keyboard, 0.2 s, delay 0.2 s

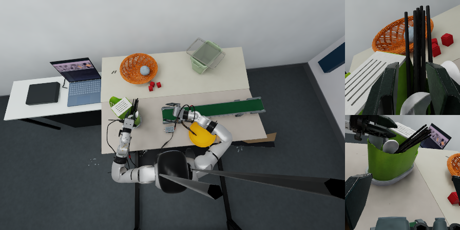R -48 770 263, -96 19 23, 18 -22 96, 81. L -260 799 270, 11 10 99, 92 37 -14, 27. Camera 987, -1 95 30, 100 1 0

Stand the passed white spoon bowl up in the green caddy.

L> a4 r4 s24
